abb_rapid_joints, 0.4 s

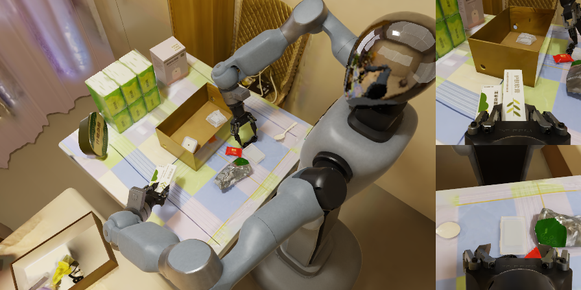R joints -141 -75 83 79 36 36 -70, 348 -16 80, -52 9 -85, 15 99 1, 79. L joints 111 13 -45 -82 -67 -17 54, 446 368 120, 31 -71 -63, -92 -40 0, 36. Camera -27 612 1170, 35 -41 -84, -76 -66 0
T_ROB_R: MoveAbsJ [-140.7,-75.5,83.4,78.9,36.0,36.4,-70.0], vmax, fine, tool0;
T_ROB_R: g_MoveTo 79.4;
T_ROB_L: MoveAbsJ [111.0,12.8,-45.2,-81.6,-67.2,-16.9,54.1], vmax, fine, tool0;
T_ROB_L: g_MoveTo 36.5;

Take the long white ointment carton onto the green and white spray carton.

T_ROB_R: MoveAbsJ [-144.5,-75.2,84.2,80.2,31.1,34.0,-67.1], vmax, fine, tool0;
T_ROB_R: g_MoveTo 80.2;
T_ROB_L: MoveAbsJ [125.2,23.8,-50.7,-72.0,-78.0,-22.9,54.4], vmax, fine, tool0;
T_ROB_L: g_MoveTo 32.0;
